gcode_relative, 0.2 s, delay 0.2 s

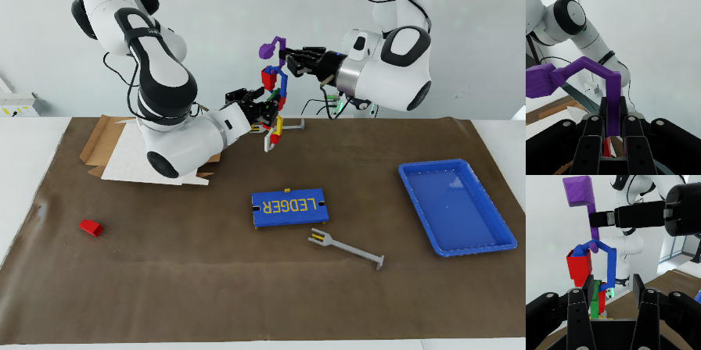R 421 -5 351, -76 63 -13, 63 77 3, 48. L 329 37 409, -62 -77 -13, -77 63 -10, 14. Camera 1041 -46 876, -58 3 -82, 2 100 2

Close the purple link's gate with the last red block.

T1 G91 G1 X5.0 Y-15.6 Z-7.8 A-7.3 B2.5 C-2.2 S48.0
T2 G91 G1 X0.0 Y0.0 Z0.0 A0.0 B0.0 C0.0 S0.0
